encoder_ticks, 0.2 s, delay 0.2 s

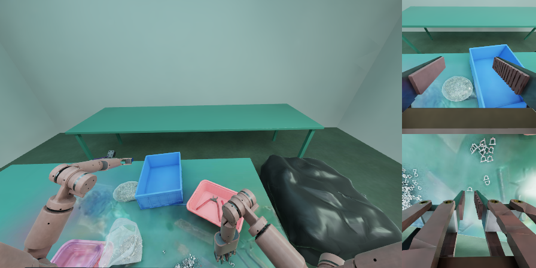R joints -79 118 69 -86 -13 103 20, 263 -80 42, -4 -1 -100, 30 -95 0, 17. L joints -96 -93 101 -132 16 84 -22, 603 426 288, 82 0 -58, 0 -100 0, 81. Torso joints 137. Base. Camera 51 0 786, 85 2 -53, 1 -100 -2
1153,3388,2831,1070,1897,3222,2274,17,957,985,3193,550,2234,3005,1802,81,137,0,0,2048

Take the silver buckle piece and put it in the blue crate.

1155,3370,2815,1107,1923,3185,2348,19,957,985,3193,550,2234,3005,1802,81,137,0,0,2048
